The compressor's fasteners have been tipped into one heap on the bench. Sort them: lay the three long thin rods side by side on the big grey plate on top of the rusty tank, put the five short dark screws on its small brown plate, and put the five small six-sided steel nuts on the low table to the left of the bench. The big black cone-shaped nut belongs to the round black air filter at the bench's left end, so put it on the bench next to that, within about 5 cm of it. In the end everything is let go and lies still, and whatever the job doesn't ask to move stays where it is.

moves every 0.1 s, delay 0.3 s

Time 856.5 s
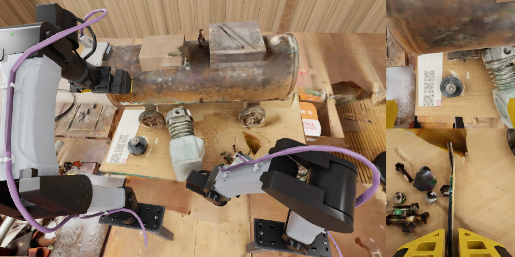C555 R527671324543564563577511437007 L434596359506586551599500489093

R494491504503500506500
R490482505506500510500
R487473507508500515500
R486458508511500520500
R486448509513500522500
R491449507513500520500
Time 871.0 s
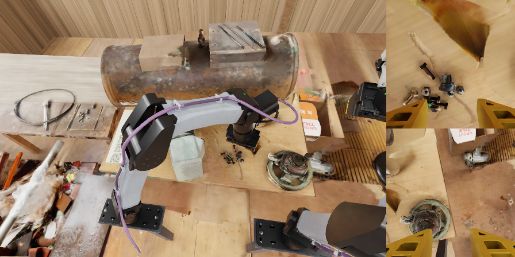C555 R593601330517590541594499465029 L532655341516598512585493448039

L499525496511499497500
L503514500510499496500
L509501507508499494500
L510494510506499494500
L505497507504499496500
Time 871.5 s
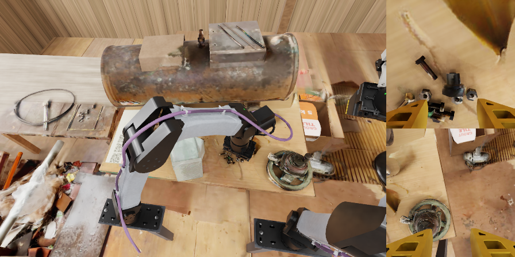C555 R593601330517590541594499465029 L529666337510598516585499447039

L501501504
L499504502501499500500
L499503502
L500504502
L500505501500500501500
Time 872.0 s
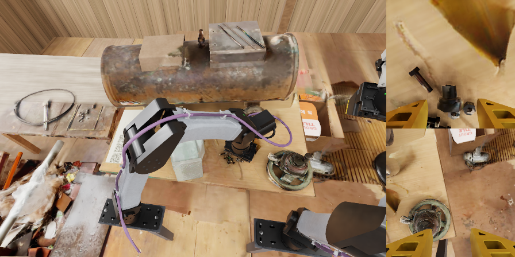C555 R593601330517590541594499465029 L531668338513597521585499448039

L499506501
L499506501
L500503501
L500502501
L499502501
